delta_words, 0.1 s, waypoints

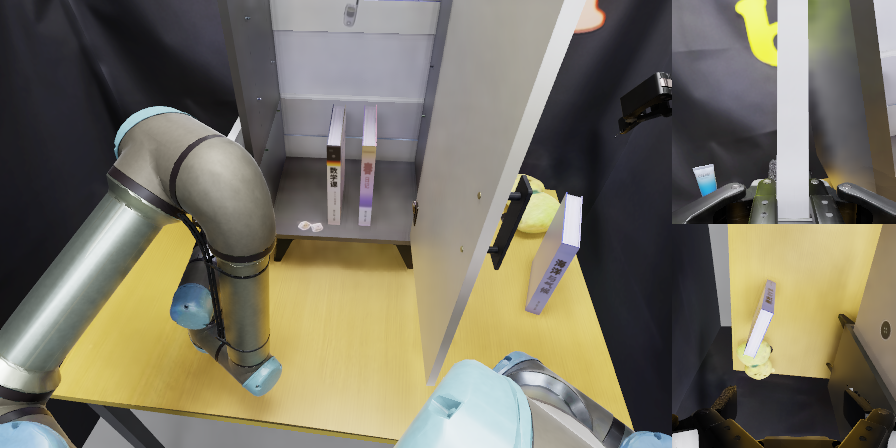R 421 328 486, 1 87 49, -100 1 2, 87. L -242 686 723, 6 6 100, 98 20 -7, 17. Camera 908, 0 73 69, 100 0 0

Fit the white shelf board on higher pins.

R open 1 L left 10 up 25 near 15 tipaway 0 close 17
